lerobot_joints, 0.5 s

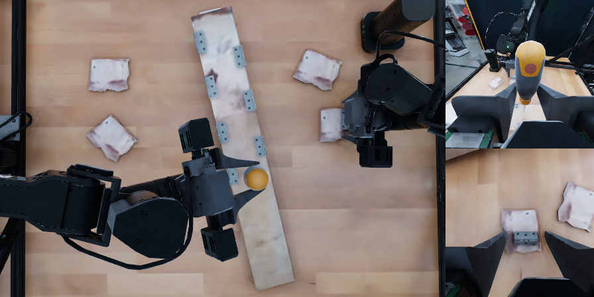R joints -23 70 23 -19 -9 -21, 73 -235 23, 2 42 -91, 100 -2 1, 63. L joints -10 92 63 6 -21 -9, -29 -29 226, 20 -90 -40, -98 -21 0, 31. Camera 2 14 750, 2 0 -100, -1 -100 0
{"right_j1.pos": -22.6, "right_j2.pos": 70.3, "right_j3.pos": 22.9, "right_j4.pos": -18.8, "right_j5.pos": -9.4, "right_j6.pos": -21.4, "right_grip.pos": 79, "left_j1.pos": -10.3, "left_j2.pos": 92.4, "left_j3.pos": 62.9, "left_j4.pos": 5.5, "left_j5.pos": -21.0, "left_j6.pos": -9.2, "left_grip.pos": 39}

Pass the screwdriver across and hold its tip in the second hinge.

{"right_j1.pos": -19.3, "right_j2.pos": 59.8, "right_j3.pos": 32.9, "right_j4.pos": -32.1, "right_j5.pos": -12.3, "right_j6.pos": -19.2, "right_grip.pos": 80, "left_j1.pos": -10.3, "left_j2.pos": 92.4, "left_j3.pos": 62.9, "left_j4.pos": 5.5, "left_j5.pos": -21.0, "left_j6.pos": -9.2, "left_grip.pos": 23}
